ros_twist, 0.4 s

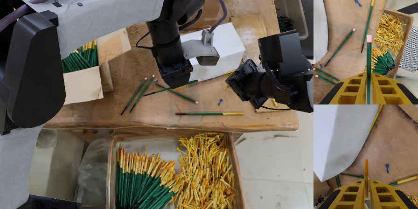R 378 -115 100, 43 38 -82, -44 -70 -56, 4. L 337 25 153, -20 -23 -95, -90 -35 27, 5. Camera 58 5 651, 39 12 -91, 14 -99 -7

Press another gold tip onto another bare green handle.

right_twist: {linear: {x: 0.019, y: 0.048, z: 0.002}, angular: {x: 0.42, y: -0.14, z: -0.50}}
right_gripper: {position: 0.000}
left_twist: {linear: {x: 0.022, y: -0.004, z: -0.058}, angular: {x: -0.06, y: 0.26, z: 0.40}}
left_gripper: {position: 0.000}
